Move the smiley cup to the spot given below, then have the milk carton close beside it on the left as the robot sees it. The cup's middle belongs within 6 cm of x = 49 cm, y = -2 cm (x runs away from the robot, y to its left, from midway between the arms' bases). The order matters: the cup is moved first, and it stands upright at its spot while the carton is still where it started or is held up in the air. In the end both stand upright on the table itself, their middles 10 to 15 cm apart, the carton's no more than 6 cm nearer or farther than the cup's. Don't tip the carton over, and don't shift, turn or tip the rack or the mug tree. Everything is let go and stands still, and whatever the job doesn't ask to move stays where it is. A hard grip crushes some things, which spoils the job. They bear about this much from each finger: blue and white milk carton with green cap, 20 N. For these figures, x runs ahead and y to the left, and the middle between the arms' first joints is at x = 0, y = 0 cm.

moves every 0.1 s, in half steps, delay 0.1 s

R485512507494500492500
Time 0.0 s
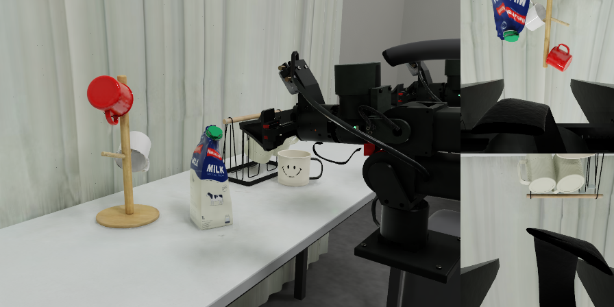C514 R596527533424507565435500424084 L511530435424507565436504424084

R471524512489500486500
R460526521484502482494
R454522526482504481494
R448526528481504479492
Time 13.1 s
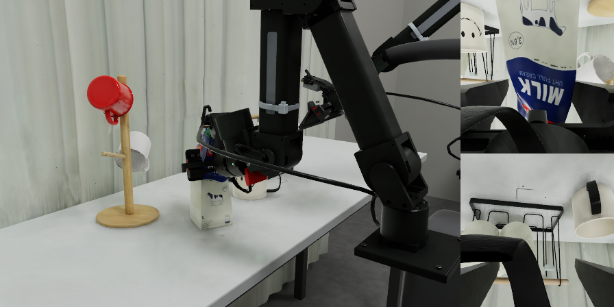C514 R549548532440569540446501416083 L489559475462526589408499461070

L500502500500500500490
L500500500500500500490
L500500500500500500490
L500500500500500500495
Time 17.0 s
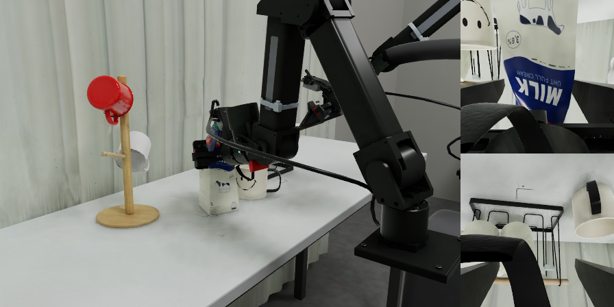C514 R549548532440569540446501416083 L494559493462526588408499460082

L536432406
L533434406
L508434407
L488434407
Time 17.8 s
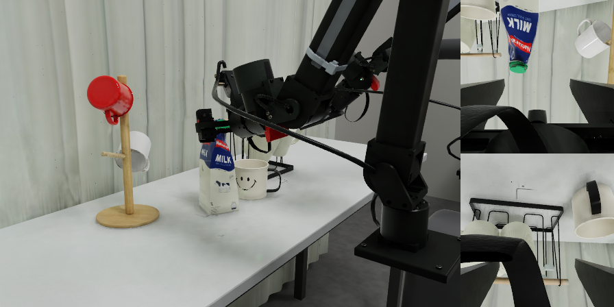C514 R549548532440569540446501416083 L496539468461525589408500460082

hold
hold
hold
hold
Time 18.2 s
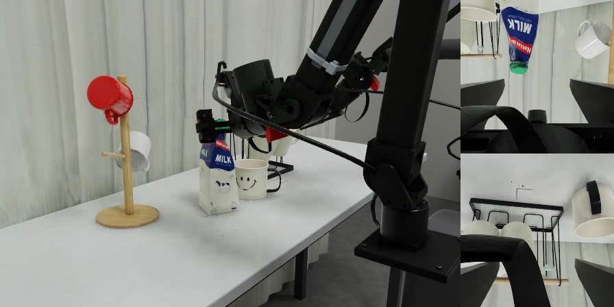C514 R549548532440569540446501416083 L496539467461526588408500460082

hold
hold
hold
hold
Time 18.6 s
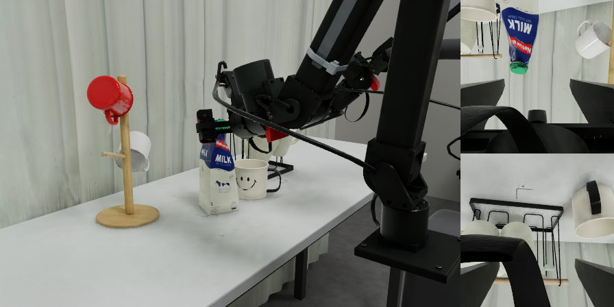C514 R549548532440569540446501416083 L496539467461526588408499460082

hold
hold
hold
hold
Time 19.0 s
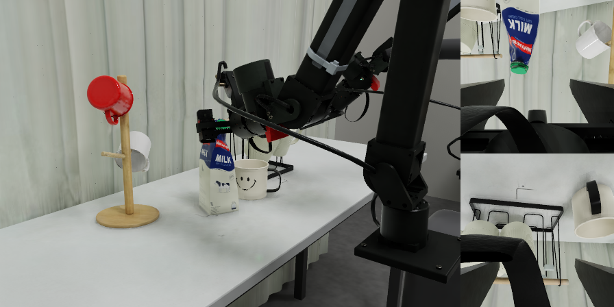C514 R549548532440569540446501416083 L497539467461526589408499460082

done
